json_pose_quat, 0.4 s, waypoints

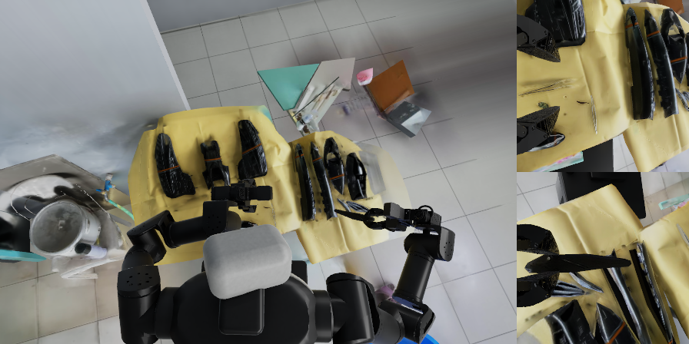R 305 -459 4, 16 50 -85, 97 -22 6, 23. L 372 -11 88, 21 -35 -91, -98 -2 -22, 66. Camera 69 -32 1204, 34 1 -94, 1 -100 0
{"right": {"position": [0.305, -0.459, 0.004], "rotation": [0.146, -0.747, -0.607, -0.228], "gripper": 0.023}, "left": {"position": [0.372, -0.011, 0.088], "rotation": [0.046, 0.686, -0.697, 0.203], "gripper": 0.066}}

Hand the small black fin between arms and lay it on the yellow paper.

{"right": {"position": [0.260, -0.514, 0.006], "rotation": [0.139, -0.764, -0.579, -0.247], "gripper": 0.000}, "left": {"position": [0.372, -0.011, 0.089], "rotation": [0.047, 0.688, -0.696, 0.201]}}
